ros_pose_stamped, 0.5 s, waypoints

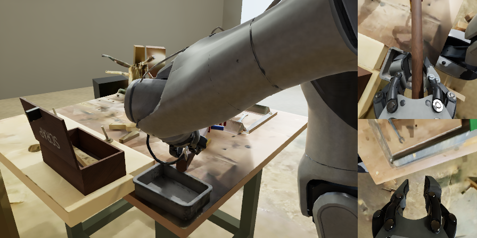R 439 -394 199, 12 40 -91, 96 -28 0, 33. L 216 358 126, 32 -65 -69, -90 -44 1, 26. Camera -155 789 427, 64 -67 -37, -73 -69 0
right_pose: {position: {x: 0.4386, y: -0.3936, z: 0.1990}, orientation: {x: -0.782, y: -0.584, z: -0.173, w: 0.130}}
right_gripper: {position: 0.0334}
left_pose: {position: {x: 0.2155, y: 0.3580, z: 0.1264}, orientation: {x: 0.780, y: -0.484, z: 0.335, w: 0.211}}
left_gripper: {position: 0.0258}

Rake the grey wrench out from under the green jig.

right_pose: {position: {x: 0.4387, y: -0.3936, z: 0.1991}, orientation: {x: -0.781, y: -0.587, z: -0.171, w: 0.128}}
right_gripper: {position: 0.0344}
left_pose: {position: {x: 0.1959, y: 0.2972, z: 0.1039}, orientation: {x: 0.739, y: -0.526, z: 0.341, w: 0.247}}
left_gripper: {position: 0.0000}
